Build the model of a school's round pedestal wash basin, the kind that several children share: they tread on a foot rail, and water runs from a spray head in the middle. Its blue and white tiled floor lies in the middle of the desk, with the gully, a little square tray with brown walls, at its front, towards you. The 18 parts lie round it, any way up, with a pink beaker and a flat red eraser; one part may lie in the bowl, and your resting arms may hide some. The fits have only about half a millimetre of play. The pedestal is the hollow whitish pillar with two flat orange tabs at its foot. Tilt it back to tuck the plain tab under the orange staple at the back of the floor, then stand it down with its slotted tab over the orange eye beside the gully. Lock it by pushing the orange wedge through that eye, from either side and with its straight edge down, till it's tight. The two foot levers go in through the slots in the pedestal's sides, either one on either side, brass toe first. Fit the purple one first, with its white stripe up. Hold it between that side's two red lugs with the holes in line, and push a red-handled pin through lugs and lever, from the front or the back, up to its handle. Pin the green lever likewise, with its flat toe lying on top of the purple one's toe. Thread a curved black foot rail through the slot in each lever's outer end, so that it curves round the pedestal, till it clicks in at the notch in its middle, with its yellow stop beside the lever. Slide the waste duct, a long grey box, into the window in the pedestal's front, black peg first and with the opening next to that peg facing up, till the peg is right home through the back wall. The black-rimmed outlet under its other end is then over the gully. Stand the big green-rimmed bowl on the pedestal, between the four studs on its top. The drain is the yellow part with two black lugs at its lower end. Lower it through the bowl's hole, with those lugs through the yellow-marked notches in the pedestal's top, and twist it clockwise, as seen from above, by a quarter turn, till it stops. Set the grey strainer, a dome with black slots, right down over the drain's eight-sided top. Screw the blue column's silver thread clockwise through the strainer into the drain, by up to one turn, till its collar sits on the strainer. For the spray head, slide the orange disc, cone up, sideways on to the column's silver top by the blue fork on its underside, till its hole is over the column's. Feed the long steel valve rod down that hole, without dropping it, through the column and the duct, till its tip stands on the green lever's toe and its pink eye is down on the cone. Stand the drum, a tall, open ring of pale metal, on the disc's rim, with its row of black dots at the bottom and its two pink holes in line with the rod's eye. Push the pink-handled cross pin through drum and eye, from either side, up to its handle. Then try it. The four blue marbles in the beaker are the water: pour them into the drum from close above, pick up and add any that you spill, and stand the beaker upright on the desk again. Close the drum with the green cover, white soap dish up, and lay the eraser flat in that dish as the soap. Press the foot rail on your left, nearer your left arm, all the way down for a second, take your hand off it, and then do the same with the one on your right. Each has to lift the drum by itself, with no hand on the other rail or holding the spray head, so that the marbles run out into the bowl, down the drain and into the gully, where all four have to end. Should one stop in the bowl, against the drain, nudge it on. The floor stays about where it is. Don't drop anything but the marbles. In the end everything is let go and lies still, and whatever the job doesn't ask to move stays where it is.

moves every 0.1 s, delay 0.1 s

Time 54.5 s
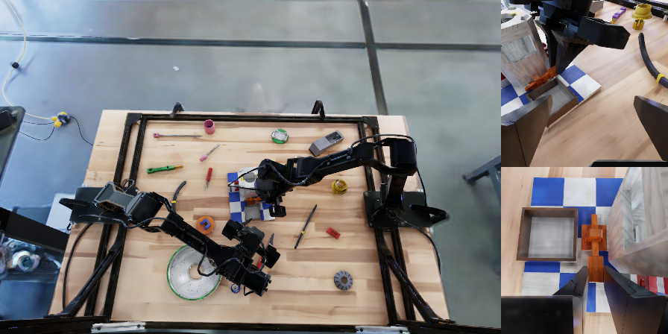C565 R512752335451587492486502599013 L513741308546548575583508445079

R500500500500500500514
R500500500500500500505
hold
hold
hold
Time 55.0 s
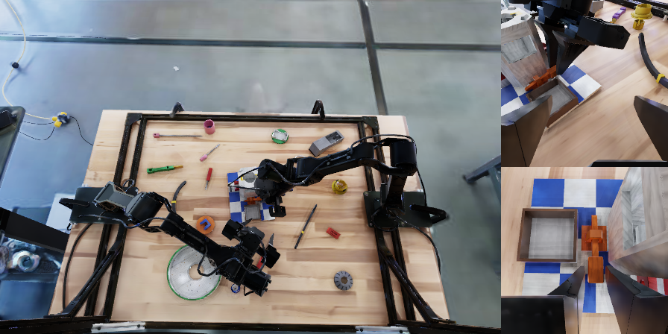C565 R512752335451587492486502599018 L513741308546548575583508445079

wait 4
R503495500
R505491501
R511484502500503499500
R516480505500507498500
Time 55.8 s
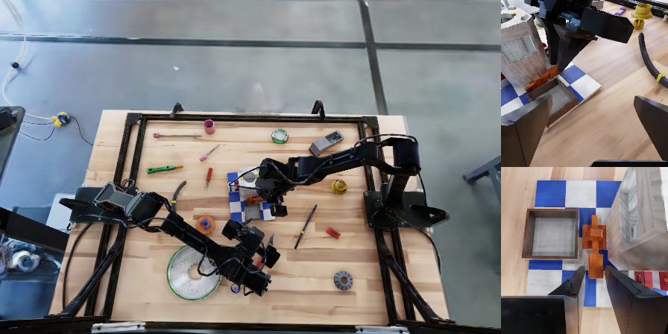C565 R514749335451587492487502599018 L513741308546548575583508445079

R516484506500512498500
R514490507500515499500
R511495505500513499500
R510495505500513500500
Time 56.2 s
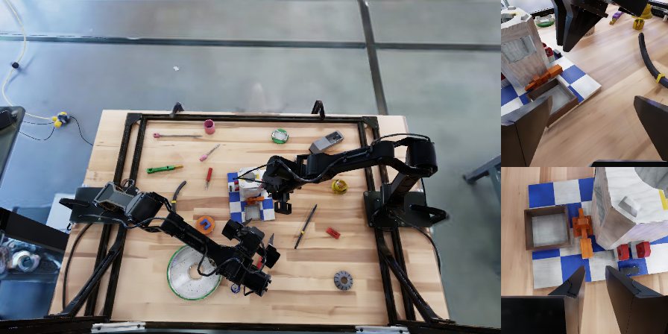C565 R520744338452588501505502600018 L513741308546548575583508445079

R511495506500514500500
R511495506500513499500
R511495505500513499500
R512494506500515500500
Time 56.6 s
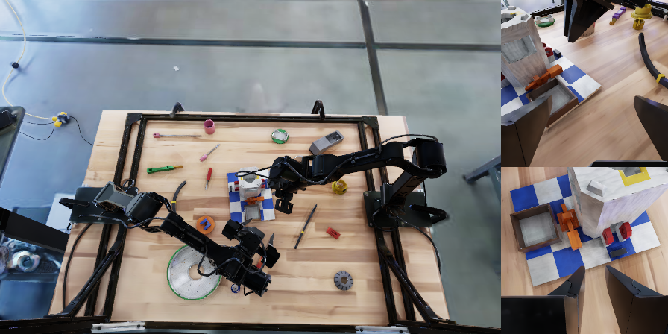C565 R524742340454588509522501598018 L513741308546548575583508445079

R511495505500514500500
R511495505500513500500
R513496505500514500500
R512496504500513501500
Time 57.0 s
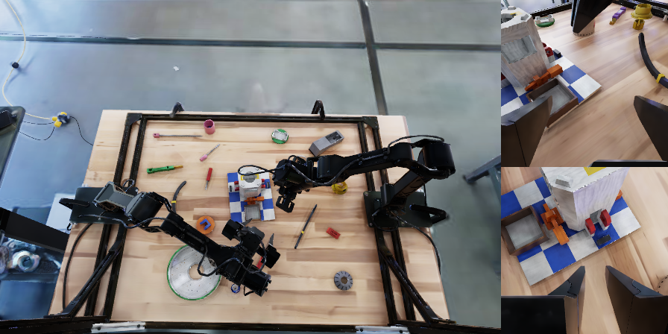C565 R529740341457588518541501591018 L513741308546548575583508445079

R511495504500514501500
R512495505500515501500
R511496505500513501500
R512497505500513500500
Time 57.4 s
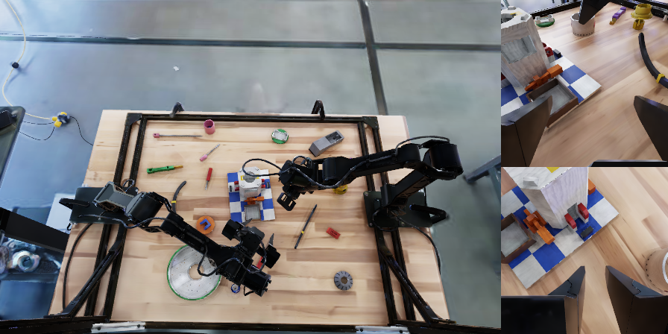C565 R533738343460588527558502582018 L513741308546548575583508445079

R513496505500515500500
R511496504500513501500
R511496504501513501500
R513497505501515500500
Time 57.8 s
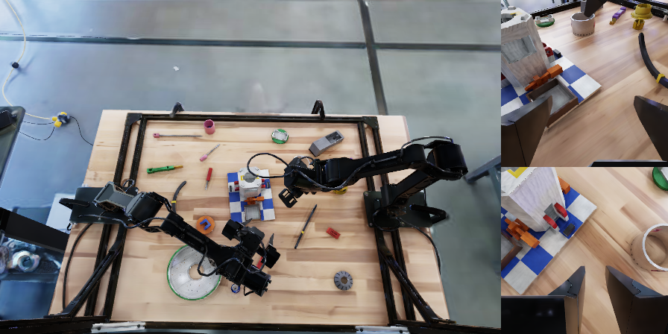C565 R538737344465587534571501570018 L513741308546548575583508445079

R511497505500514500500
R510496505500514501500
R512497506500515501500
R510498505500513501500
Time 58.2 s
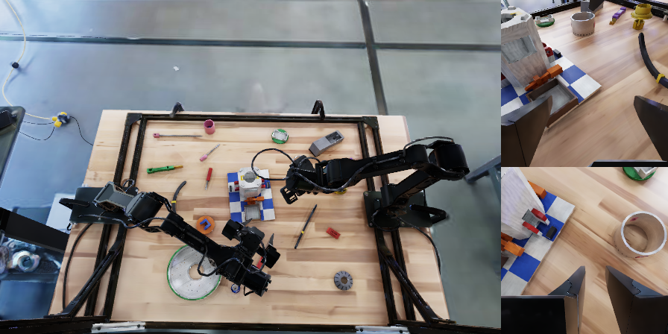C565 R543736346473587541585501553018 L513741308546548575583508445079

R509498506500513501500
R511499507500516500500
R509500505500513500500
R509500506500513500500
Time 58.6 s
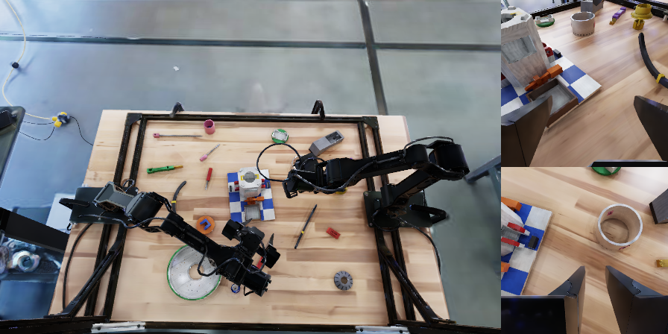C565 R547735348481587546593502536018 L513741308546548575583508445079

R510500508500516500500
R508500506500512500500
R508501505499512500500
R510502507499515499500
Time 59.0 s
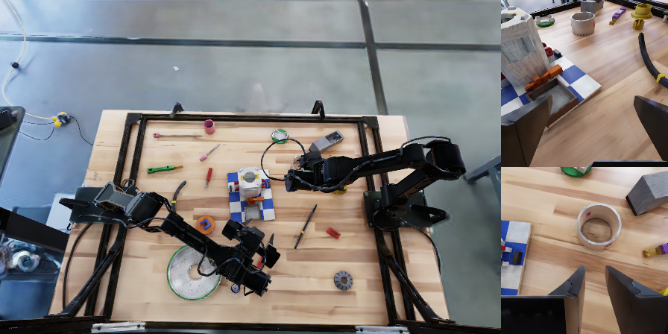C565 R550736350489587548598501521018 L513741308546548575583508445079

R508501506500513500500
R508502506500513500500
R509503508499516500500
R508502507499513500500
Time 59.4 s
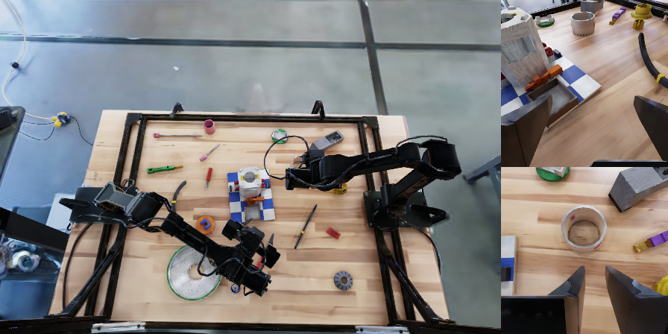C565 R554737353500587549600501499018 L513741308546548575583508445079

R508503506499512500500
R509504507499515500500
R507503506500513500500
R508503506500513500516
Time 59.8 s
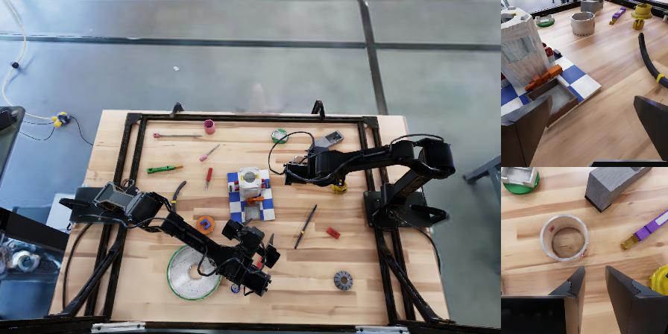C565 R558738355509588547598501480018 L513741308546548575583508445079

R509503507499515500516
R508503506499512500510
R508504505500512500500
R510505506500515499500
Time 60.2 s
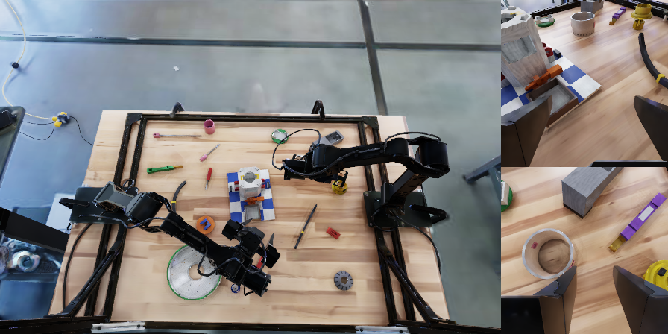C565 R561739357516588545594500465033 L513741308546548575583508445079

R509503506500513499500
R508503505500512500500
R509504505500514500500
R508503505500513500500
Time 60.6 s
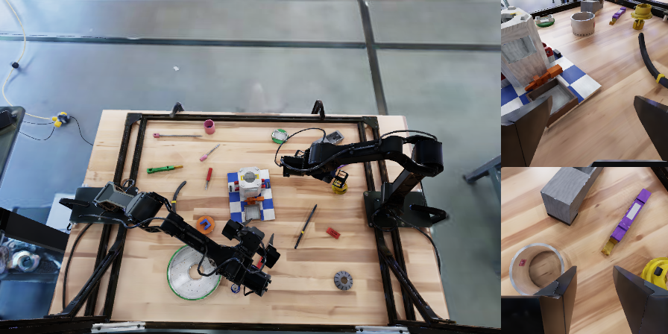C565 R564741359525588541584501446033 L513741308546548575583508445079

R507503505500512500500
R508503505500512500500
R508503504500512500500
R505502503500508500500
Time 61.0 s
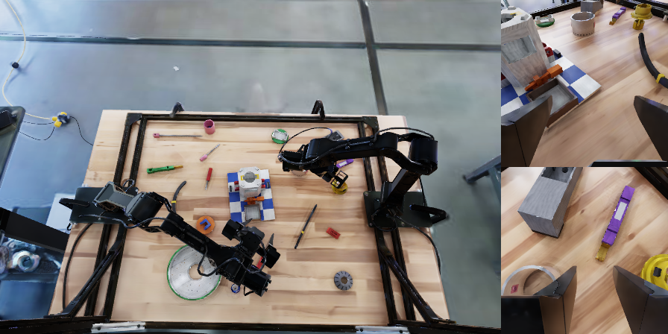C565 R568742361532588536574500433033 L513741308546548575583508445079

R505502503500508500500
R505503503500508500500
R505502503500509500500
R505502503500508500500
